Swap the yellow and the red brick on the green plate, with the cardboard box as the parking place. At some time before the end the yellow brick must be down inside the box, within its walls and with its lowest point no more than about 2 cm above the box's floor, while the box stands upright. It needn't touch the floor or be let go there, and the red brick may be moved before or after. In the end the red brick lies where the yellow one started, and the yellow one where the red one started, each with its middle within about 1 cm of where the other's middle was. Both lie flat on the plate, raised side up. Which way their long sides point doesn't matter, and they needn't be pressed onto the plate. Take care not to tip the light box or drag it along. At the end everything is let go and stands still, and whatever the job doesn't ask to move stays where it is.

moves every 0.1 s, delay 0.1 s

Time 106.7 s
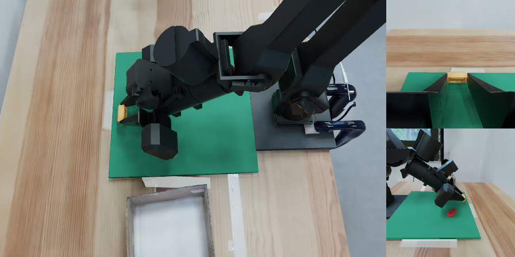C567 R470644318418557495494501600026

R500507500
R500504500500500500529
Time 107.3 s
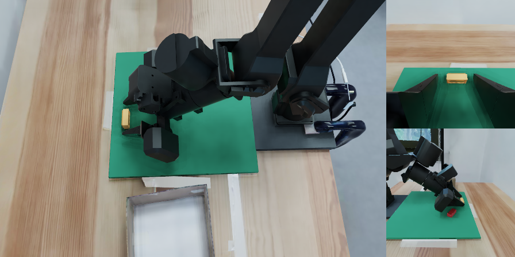C567 R469646318417556495494501600054

hold
hold
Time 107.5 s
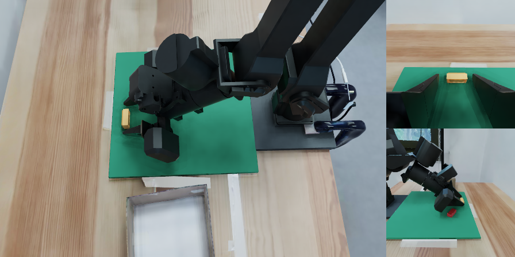C567 R469646318417556495494501600054

hold
R500498500501500488500
R500495500502500475500
R502497500502500464500
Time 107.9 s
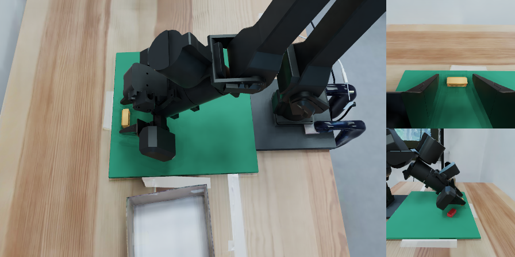C567 R469645318424564495494500600054

R501496501502500462500
R501496501502500461500
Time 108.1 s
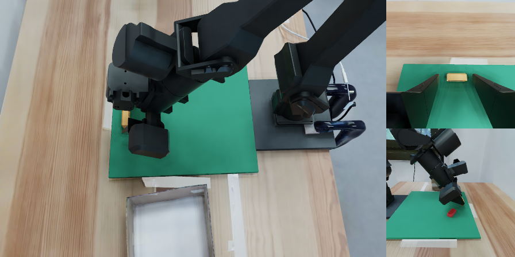C567 R470645318443582497494500600054

R502498501502500460500
R501498501502500461500
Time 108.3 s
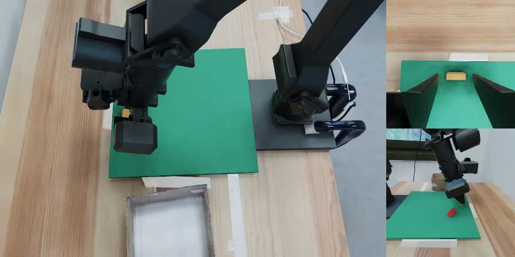C567 R470644318474597499494500600054

R500498501503500461500
R499498501503500461500
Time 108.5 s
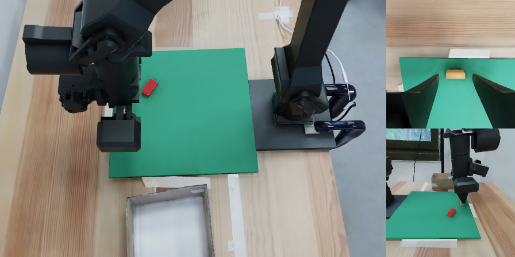C567 R470644318502600501494500600054

R498498501502500461500
R498504501501500472500
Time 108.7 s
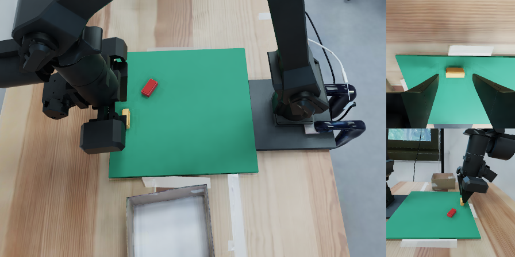C567 R469643318522598502494499600054

R500510501501500482500
R500511500501500492500
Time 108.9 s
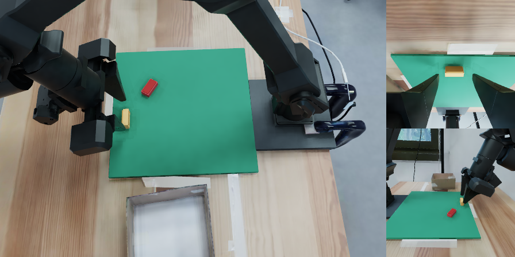C567 R469645319541591503494499600054

R498508500
R500503500500500500460
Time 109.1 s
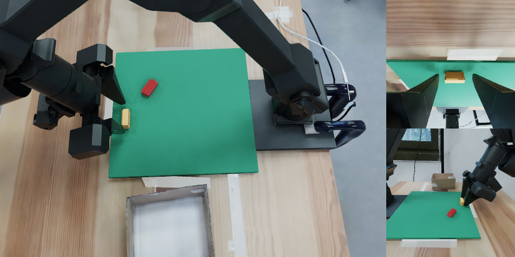C567 R469647318543590504494499600054

R500502500500500500460
R500501500500500500462
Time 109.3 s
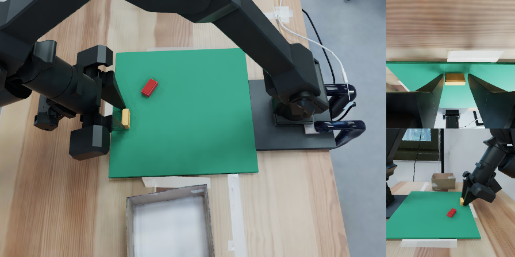C567 R469647318543590504494499600026

R500500500500500500475
R500500500500500500475
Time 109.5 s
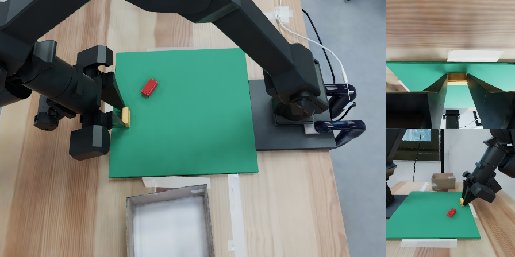C567 R469647318543590504494499600026

R500500500500500500475
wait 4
R500494500500500502490
R500487500500500503490
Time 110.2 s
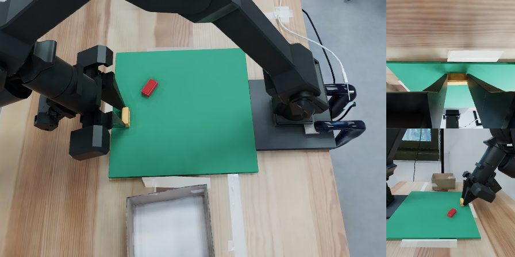C567 R469647318542591504494499600026

R499486500499500518490
R498489500498500533490
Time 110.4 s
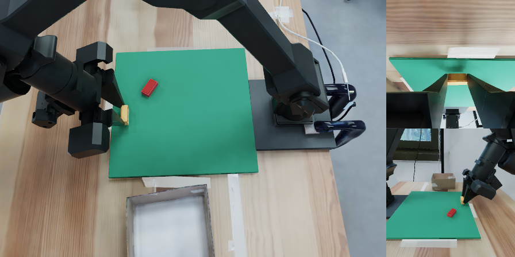C567 R469644318538592503494499600026

R497492500498500540490
R498493500498500539490
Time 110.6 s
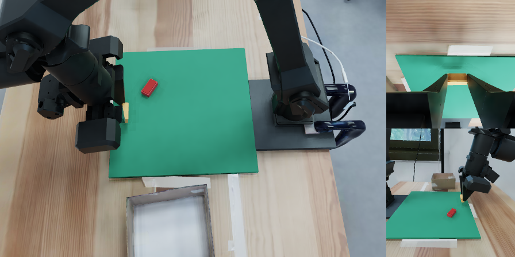C567 R469642318506600501494499600026

R500495500498500538490
R501498500498500538490
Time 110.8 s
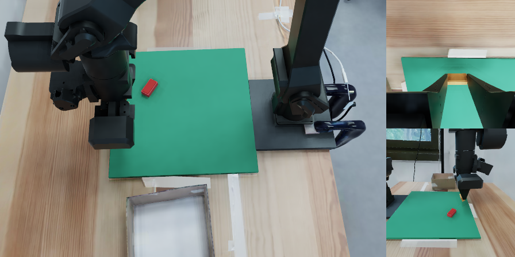C567 R469641319481598500494499600026

R500500500498500538490
R500502500498500538490
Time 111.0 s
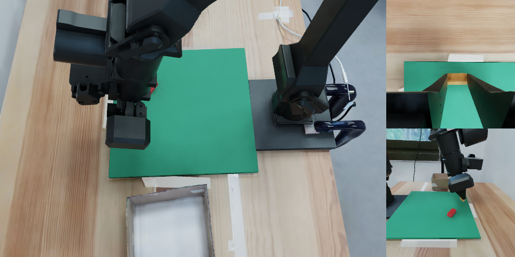C567 R469641319456590499495499600026

R499503499498500538490
R499505499498500537490
